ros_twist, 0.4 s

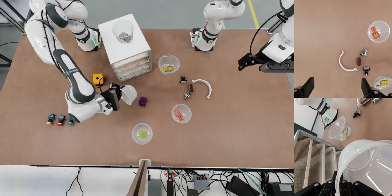R 502 -143 222, -67 53 -52, 68 16 -72, 8. L 519 492 485, 0 3 -100, -1 -100 -3, 89. Camera 844 38 1050, -31 -2 -95, -1 100 -2

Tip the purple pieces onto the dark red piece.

right_twist: {linear: {x: -0.005, y: -0.115, z: 0.019}, angular: {x: -0.42, y: -0.26, z: -0.04}}
right_gripper: {position: 0.007}
left_twist: {linear: {x: 0.000, y: 0.000, z: 0.000}, angular: {x: 0.00, y: 0.00, z: 0.00}}
left_gripper: {position: 0.089}
